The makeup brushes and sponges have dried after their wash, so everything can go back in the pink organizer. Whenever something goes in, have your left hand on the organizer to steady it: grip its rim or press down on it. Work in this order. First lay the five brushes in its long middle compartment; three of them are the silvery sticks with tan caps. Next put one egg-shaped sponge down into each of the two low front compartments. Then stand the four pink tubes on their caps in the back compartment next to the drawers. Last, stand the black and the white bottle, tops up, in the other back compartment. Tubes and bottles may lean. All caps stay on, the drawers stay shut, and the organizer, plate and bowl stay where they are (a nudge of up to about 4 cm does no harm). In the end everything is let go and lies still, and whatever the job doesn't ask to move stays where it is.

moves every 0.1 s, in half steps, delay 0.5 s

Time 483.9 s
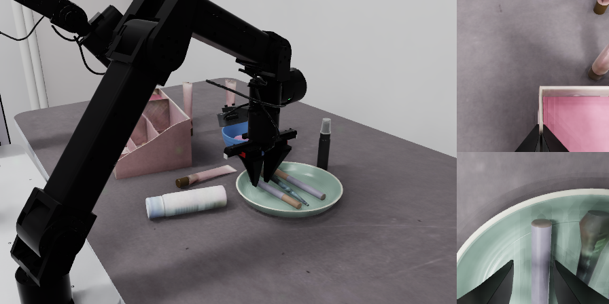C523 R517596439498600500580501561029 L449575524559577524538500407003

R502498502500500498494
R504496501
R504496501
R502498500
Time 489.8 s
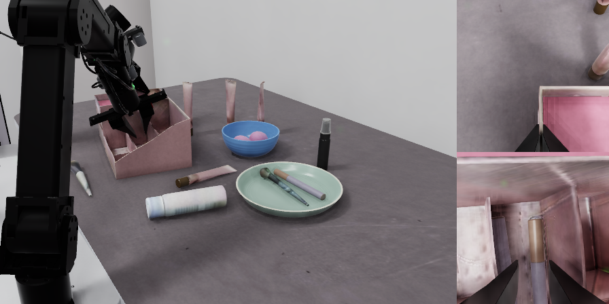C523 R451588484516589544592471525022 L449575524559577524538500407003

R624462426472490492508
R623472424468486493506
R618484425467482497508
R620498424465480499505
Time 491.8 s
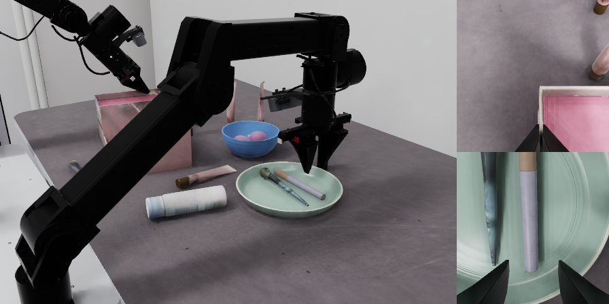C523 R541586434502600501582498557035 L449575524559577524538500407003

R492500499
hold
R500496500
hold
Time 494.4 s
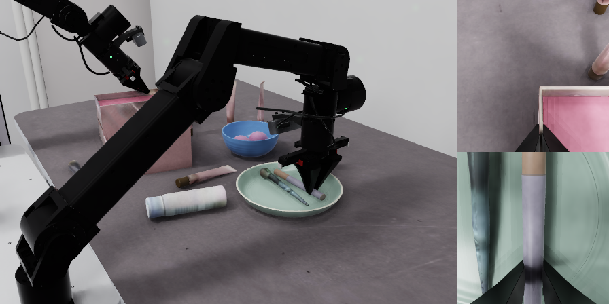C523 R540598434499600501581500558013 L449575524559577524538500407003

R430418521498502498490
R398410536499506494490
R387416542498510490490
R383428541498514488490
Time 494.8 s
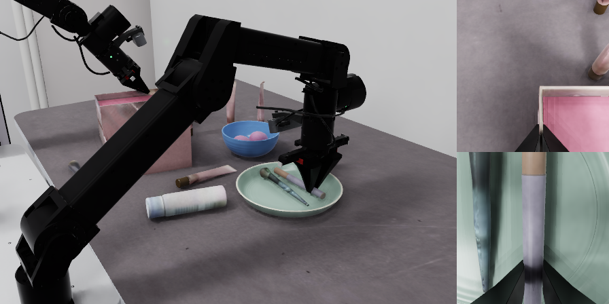C523 R541596434500600502581499558013 L449575524559577524538500407003

R383438541498518486490
R379448542497520484490
R375456542497520484490
R373468545497520484490
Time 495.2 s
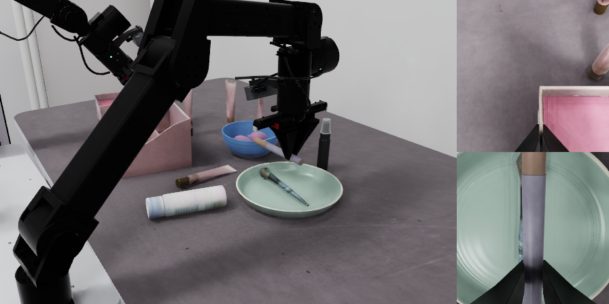C523 R527580439503600502581496558013 L449575524559577524538500407003

R373476545497520484490
R373490545499520482490
R374500547501520482490
R384518545500516488490
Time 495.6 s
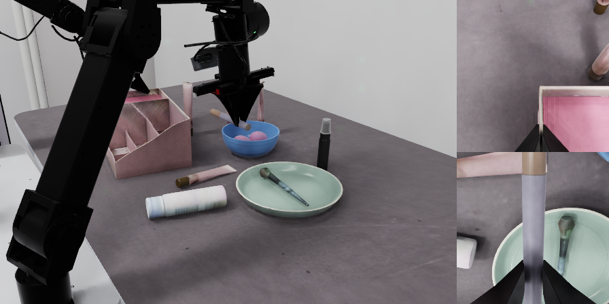C523 R503567449511599501584490553013 L449575524559577524538500407003

R393528541500514490490
R437532526501510492490
R472532515501508494490
R499520508501506496490
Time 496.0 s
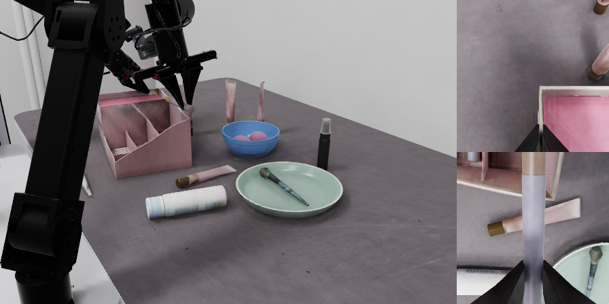C523 R477563458521598499587482546013 L449575524559577524538500407003

R509510507501504496490
R509502505
R507502503
R507502503
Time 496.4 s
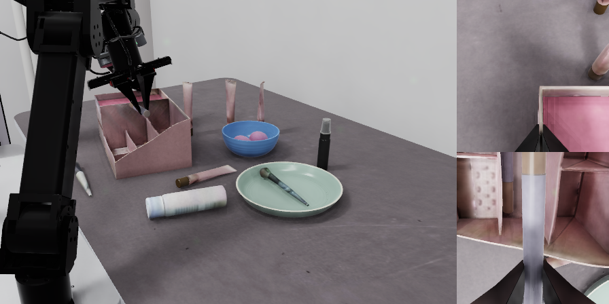C523 R457569465524597497588480543013 L449575524559577524538500407003

R507502503
R505502503
hold
hold
hold
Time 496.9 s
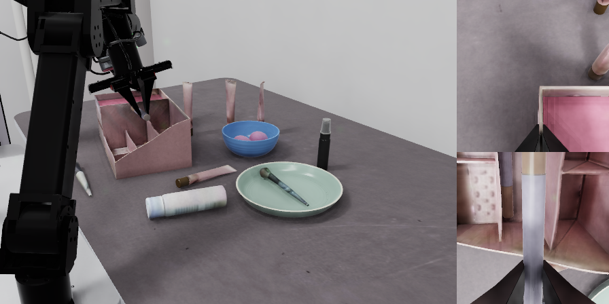C523 R457570465524597497589479542013 L449575524559577524538500407003

hold
hold
R500516510
R497532521
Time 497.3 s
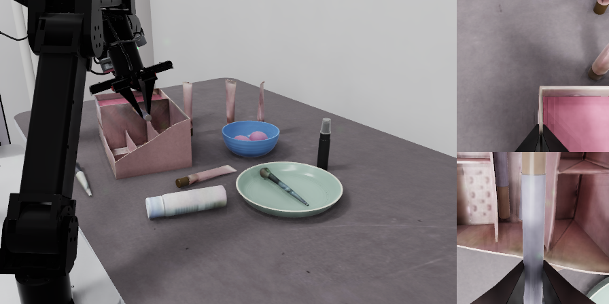C523 R458571465526597497588478541013 L449575524559577524538500407003

R498560525
R497576521
R498572512
R497564509
R499544506
R499534504
R498516502502500500514
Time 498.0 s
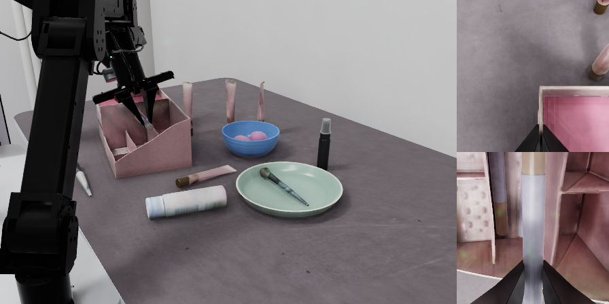C523 R458579468526597496589478541013 L449575524559577524538500407003

R498504502500500500509
R500498500500500500506
hold
hold
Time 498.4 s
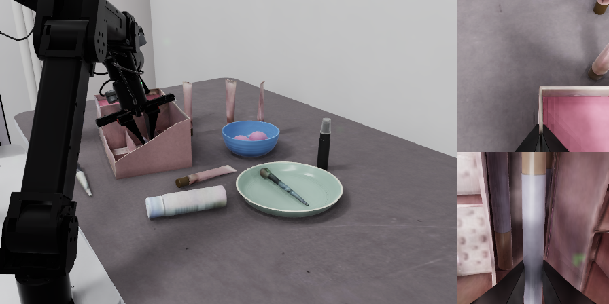C523 R458589469526597496589478541013 L449575524559577524538500407003

hold
R500478498
R498458498
R494428489
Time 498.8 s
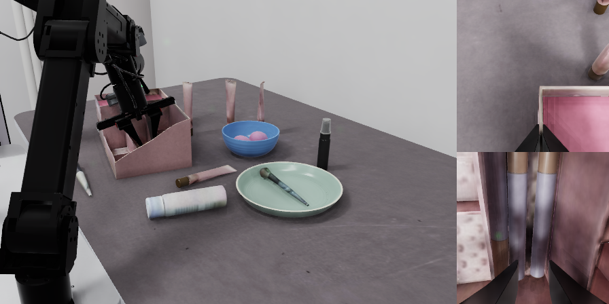C523 R458591470526597497589477540022 L449575524559577524538500407003

R488408476500500502500
R468434436502496512513
R448472403503492522513
R421510397507488531512
R405528410512486535505
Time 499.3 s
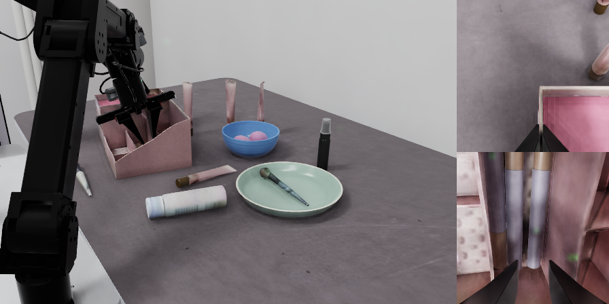C523 R458587470526597497589477540022 L449575524559577524538500407003

R389534453511486533500
R383534492511488531500
R406526521509494521500
R436516529506500511500
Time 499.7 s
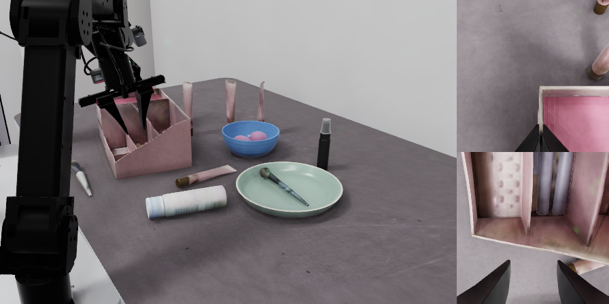C523 R454576458521598497589482542033 L449575524559577524538500407003

R469508523503502506500
R487500510
R495496505
R497496505
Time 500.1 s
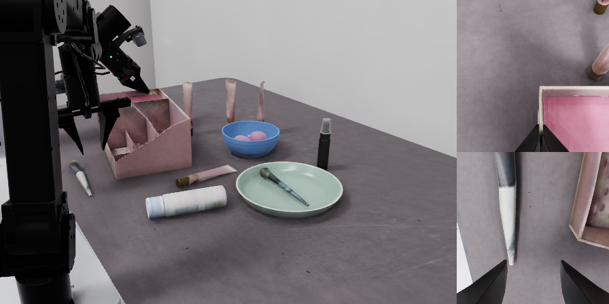C523 R432583446501600504587498549038 L449575524559577524538500407003

R496496503
R496496503
R496498503
hold
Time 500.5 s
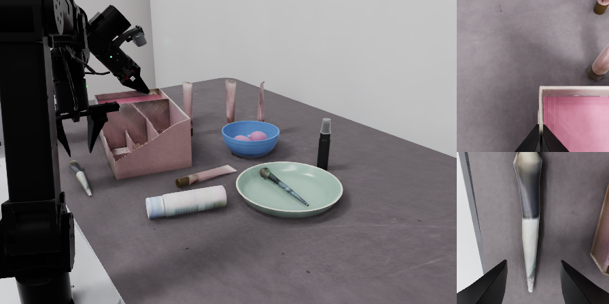C523 R427585449498600505587499549038 L449575524559577524538500407003

hold
hold
hold
R498522500
R496544501
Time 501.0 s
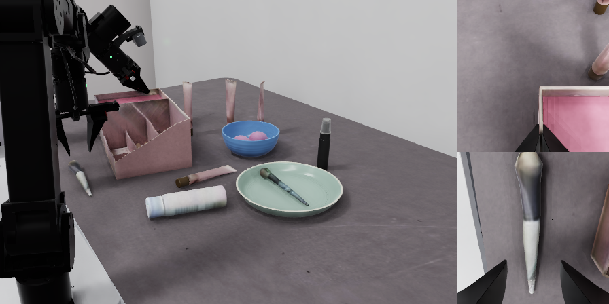C523 R427584449497600505587500549038 L449575524559577524538500407003

R494564501
R494572503
R495558505
R497544505
R498522502502500500470
R498508498500500500470
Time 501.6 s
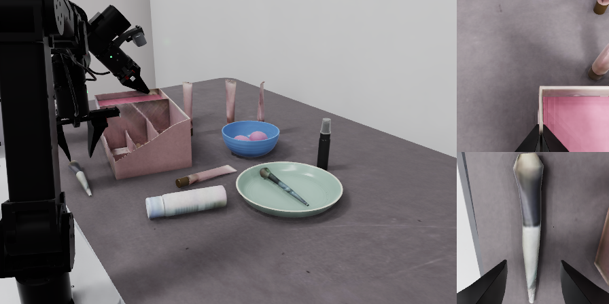C523 R426589450497600506587500549038 L449575524559577524538500407003

R500502498500500500482
R499502496500500500492
R499502496500500500492
R499502496498500500492
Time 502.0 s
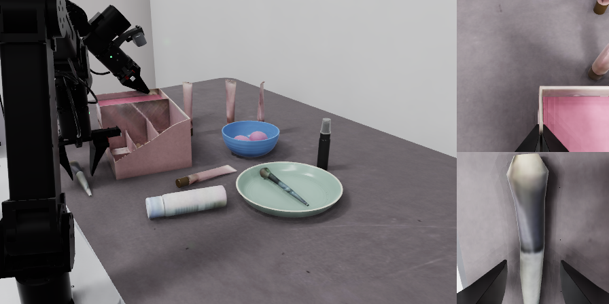C523 R426599450497600506587500549032 L449575524559577524538500407003

R499502496
R499502496
hold
hold
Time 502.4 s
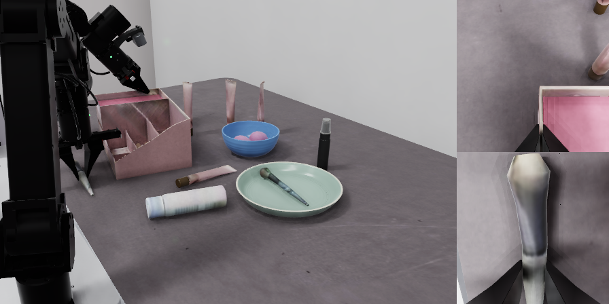C523 R426599451497600507587500549016 L449575524559577524538500407003

R500484498
R500464500
R528440524507502493490
R556424546514506488490
R585422565523512478490
R603426575529518469490
R608430580531520467490
R604430581531518469490
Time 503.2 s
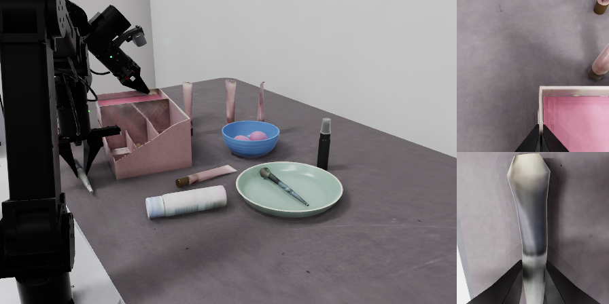C523 R426596450497600505587500549016 L449575524559577524538500407003

R581446564521512478490
R556464546510506488490
R526482522
R513494506
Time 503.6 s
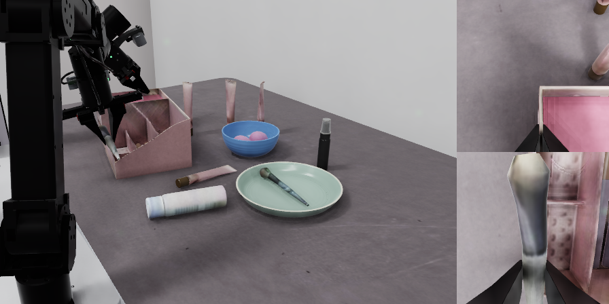C523 R441582463511597520590482539016 L449575524559577524538500407003

R504498501
R505498503
R505498503
R505498503
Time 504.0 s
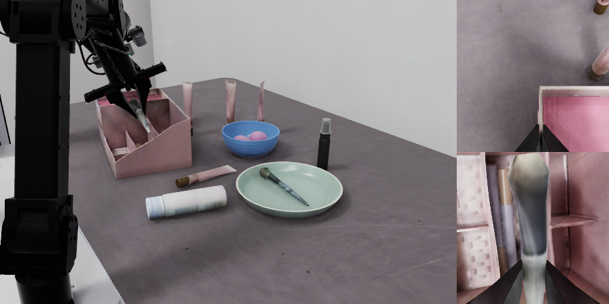C523 R454573474523593530590468529016 L449575524559577524538500407003

R505498503
R503498504
R503498504
hold
hold
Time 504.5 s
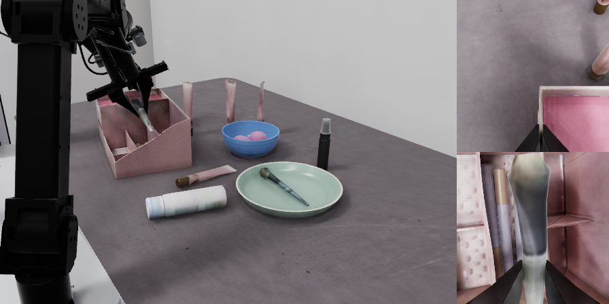C523 R455573474523593530590468530016 L449575524559577524538500407003

hold
hold
R498506514
R495512531
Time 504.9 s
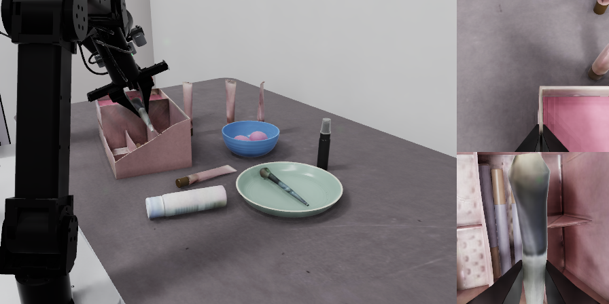C523 R455573474524592530590467530016 L449575524559577524538500407003

R496542525
R496570511
R496574503
R498566502
R498544502
R498534500
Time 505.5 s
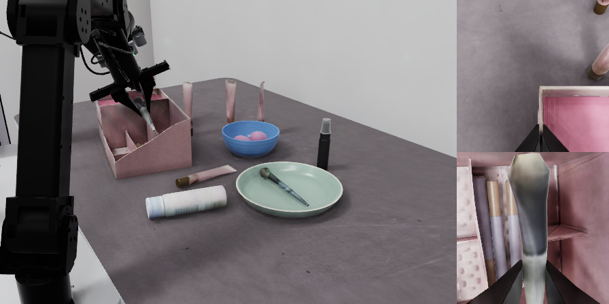C523 R455574478524592531590467529016 L449575524559577524538500407003

R500518500500500500514
R500506498498498500509
R500502498498498500505
hold
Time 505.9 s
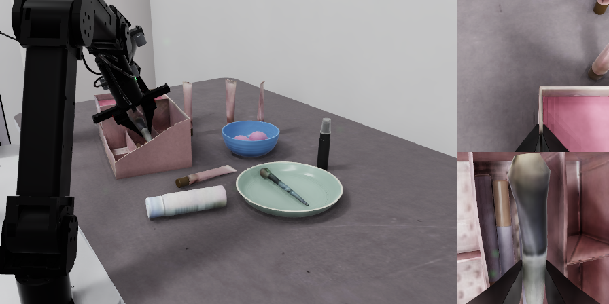C523 R455587478524592530590467530016 L449575524559577524538500407003

R497502496
R497502496
R497502496
R497502496
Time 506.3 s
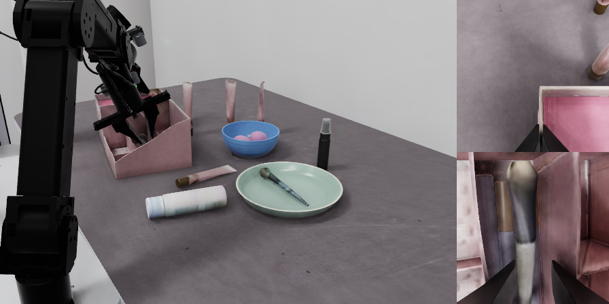C523 R455590479524592530589467530025 L449575524559577524538500407003

hold
R497482496
R497462494
R506426487
R515398479
R555404461501498506504
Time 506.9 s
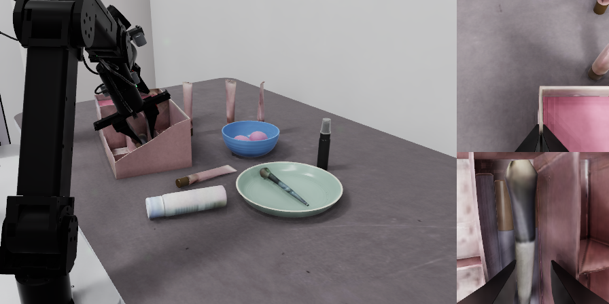C523 R455590479524592530589467530024 L449575524559577524538500407003

R590422443497494509500
R615450435494490513507
R617468435493484517505
R612486438495480521505
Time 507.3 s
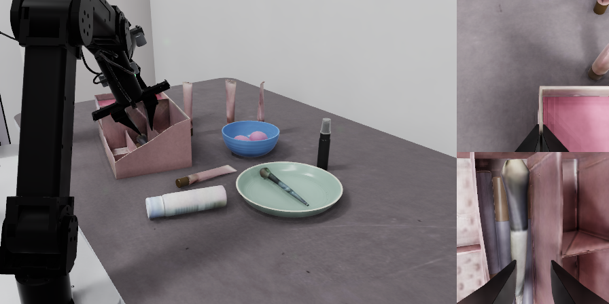C523 R456581477524592530589467531024 L449575524559577524538500407003

R609496436495480521500
R610508438497480521500
R608520440497478521500
R604538441495478521500
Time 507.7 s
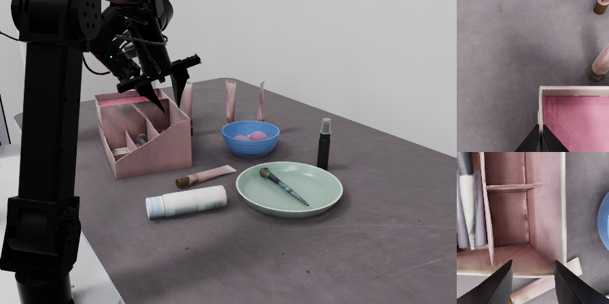C523 R474567467517594529591473532031 L449575524559577524538500407003

R600546441495478521500
R593556447497482519500
R589562449498486514500
R561548464502490510500
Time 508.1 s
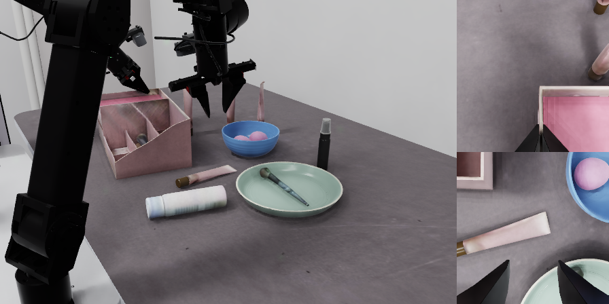C523 R498567455503596528590486540034 L449575524559577524538500407003

R539532476501492506500
R511510494503494504500
R498502500503496504500
R492500503
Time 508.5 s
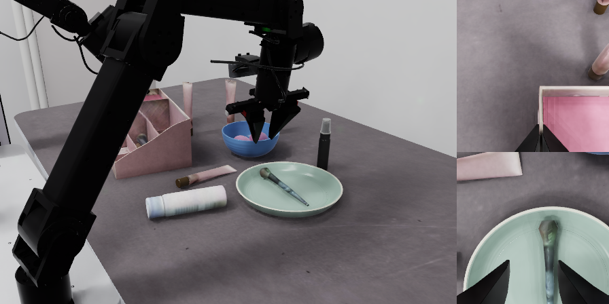C523 R520577444490596524588497548034 L449575524559577524538500407003

R492500501
R492500501
R492500501
R494500501
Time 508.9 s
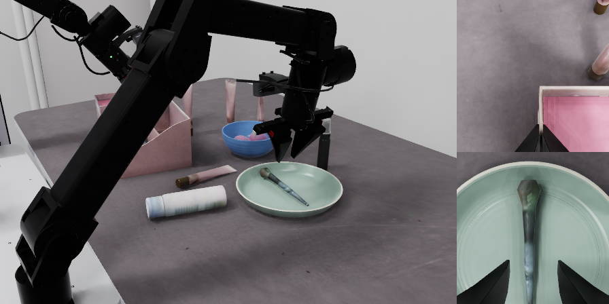C523 R528583439488596524586498551034 L449575524559577524538500407003

hold
hold
hold
hold
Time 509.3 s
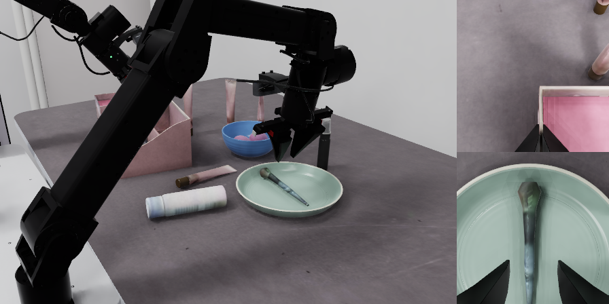C523 R527582440487596524586498551034 L449575524559577524538500407003

R495522507
R492544511
R491562518
R493564521
R495554519
R498542514
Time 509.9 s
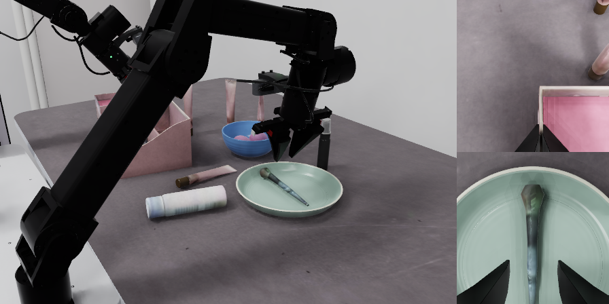C523 R527583440486596524586499552034 L449575524559577524538500407003

R501520508500504498466
R502506502500504500466
R502500500500502500480
R502500498500502500490
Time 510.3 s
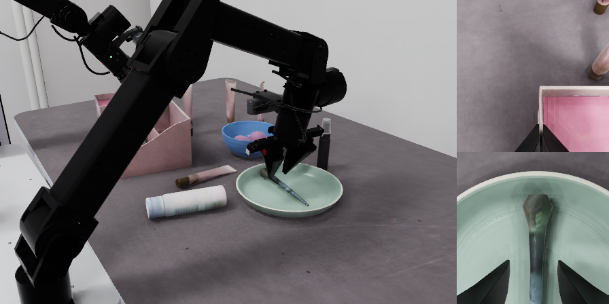C523 R524594442485596524585500552034 L449575524559577524538500407003

R502500500500502500490
R502500500500502500490
R500482498
R500466500
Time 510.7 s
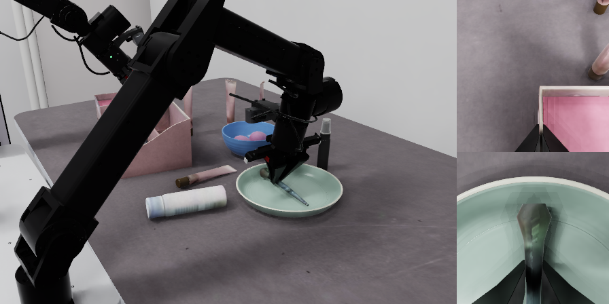C523 R524597444485596525586500552012 L449575524559577524538500407003

R471436511
R445414523
R417404540504504499490
R404410544506508499490
R394422545508512499490
R390432548508514501490
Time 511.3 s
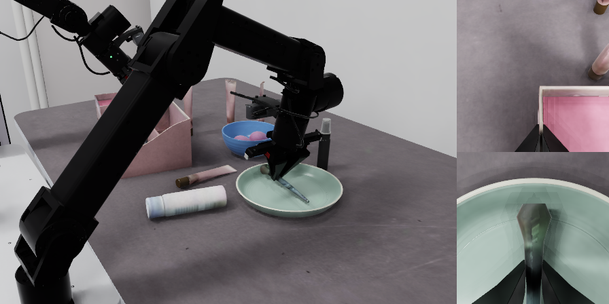C523 R524594444485596524586500551012 L449575524559577524538500407003

R389444554508514501490
R389452556510514498490
R387464556510516496490
R388470558510516496490
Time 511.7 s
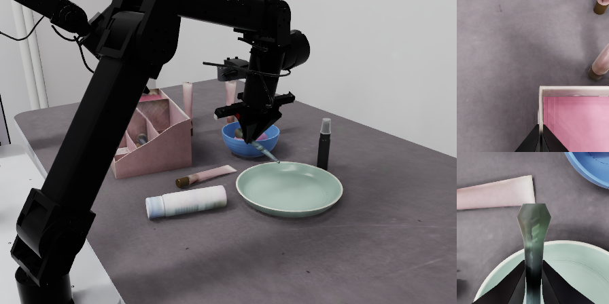C523 R508577452487595528586497550012 L449575524559577524538500407003

R388488560510516496490
R388500562510516496490
R398514559508514497490
R410522555508512497490
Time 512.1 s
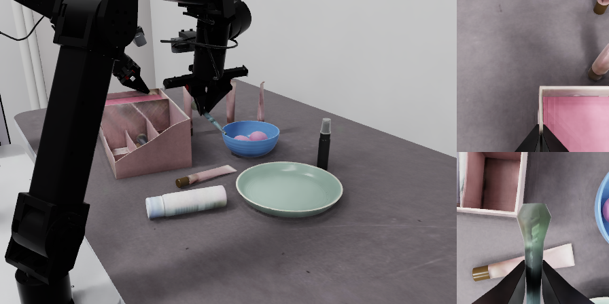C523 R485566462487594533589496546012 L449575524559577524538500407003

R451532536506510497490
R481532521504508497490
R504516514504508497490
R510504511505506495490
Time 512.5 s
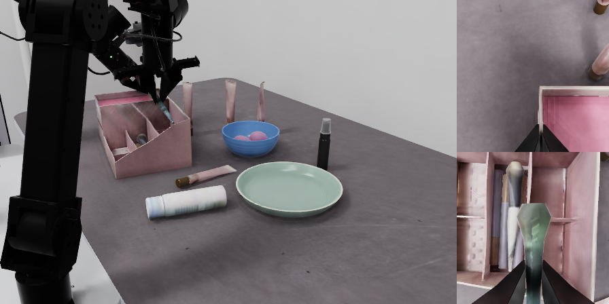C523 R461565473490592538591493541012 L449575524559577524538500407003

R509498507505504495490
R507496505503502495490
R507492505
R507492505
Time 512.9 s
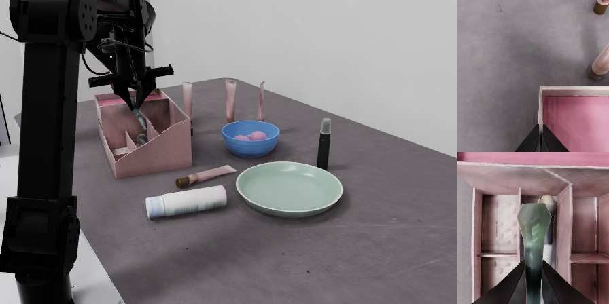C523 R450571478491592538592494538012 L449575524559577524538500407003

R505492505
R503494506
R501496504
hold
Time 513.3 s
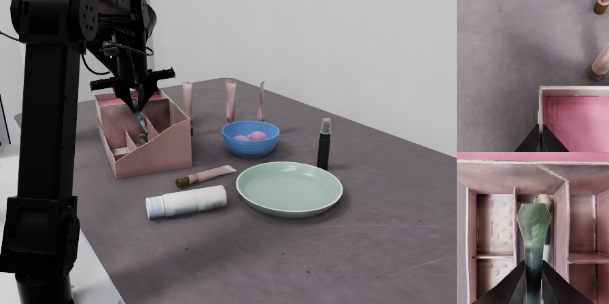C523 R451572478492592539593493537012 L449575524559577524538500407003

hold
hold
hold
R498506514
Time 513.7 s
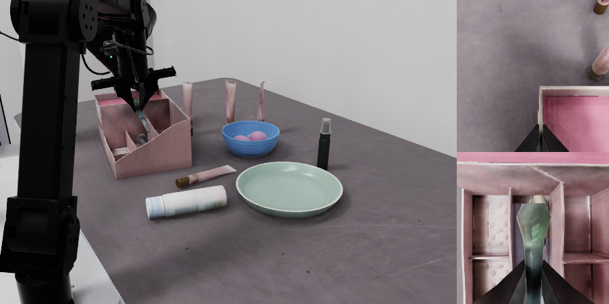C523 R451572479493592540593491536012 L449575524559577524538500407003

R495512529
R494548525
R496580513
R500584502
R502574500
R502554502
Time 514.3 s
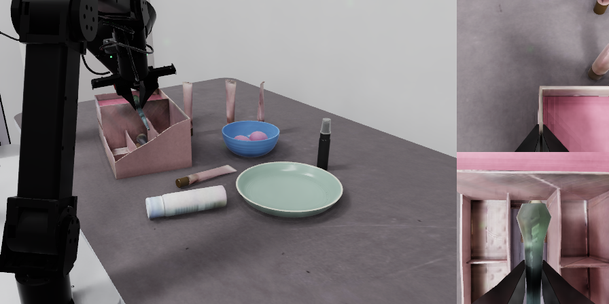C523 R451571480493591541593491536012 L449575524559577524538500407003

R502542502
R502524500500500502514
R502512498498500502509
R502508498498500500506
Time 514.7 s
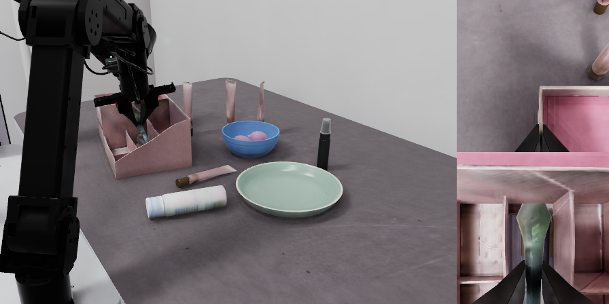C523 R450583483493591540593491536012 L449575524559577524538500407003

R499508496
R499508496
R499508496
R499508496
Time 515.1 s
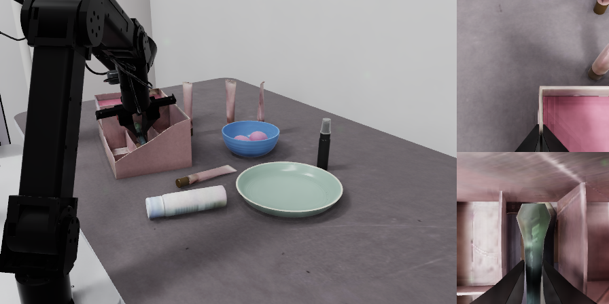C523 R450588483493591541593490536017 L449575524559577524538500407003

R499508496
R499506496
R499506496
R499504496
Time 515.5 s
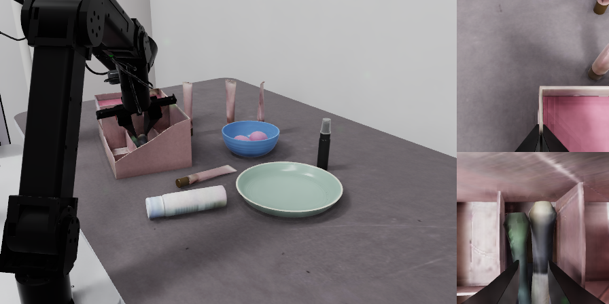C523 R451588483493591541593490536021 L449575524559577524538500407003

hold
hold
R499478496
R501456494
R521410493502506502505
